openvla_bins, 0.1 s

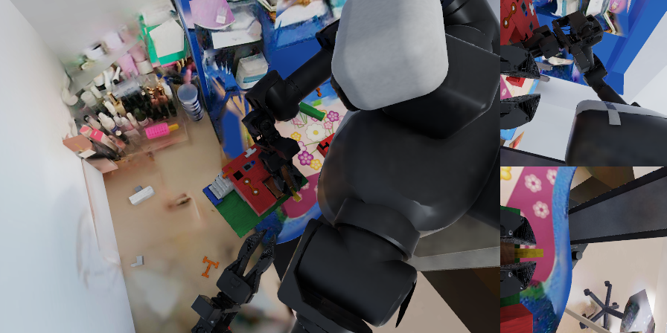R 134 74 973, 45 76 47, -77 60 -22, 21. L 43 169 772, 54 -83 13, 78 43 -44, 20. Camera 1000, 0 -34 -94

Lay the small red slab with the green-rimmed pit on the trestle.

129 129 128 128 128 128 60 128 128 128 128 128 128 54
